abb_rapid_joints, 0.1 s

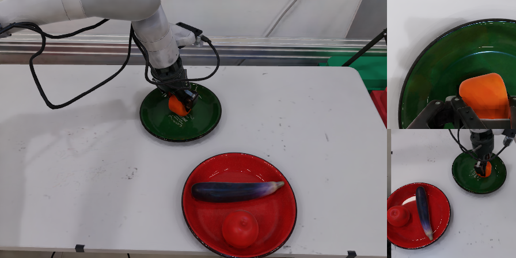R joints -144 -58 -22 -84 -80 -78 39, 634 128 22, 25 -4 -97, -15 -99 0, 46. Camera 141 -191 627, 55 31 -77, 48 -88 -1
MoveAbsJ [-144.5,-58.4,-22.2,-84.2,-79.6,-78.1,38.9], vmax, fine, tool0;
g_MoveTo 45.7;

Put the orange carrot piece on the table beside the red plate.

g_MoveTo 1.0;
